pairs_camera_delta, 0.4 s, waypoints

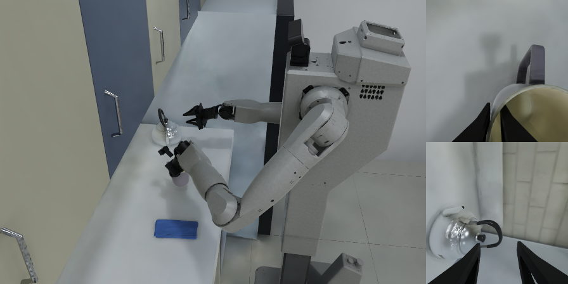R -132 -119 2147, -94 17 31, -31 -81 -49, 41. L -184 145 1943, -34 53 78, 61 -51 61, 12. Base. Camera 1325, 0 -83 -56

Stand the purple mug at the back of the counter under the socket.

L: position x=-11 y=-12 z=-12 rotation rx=+0.2 ry=-1.2 rz=+0.7 grip=-12 | base forward=+0 left=+0 turn_left=+0.0
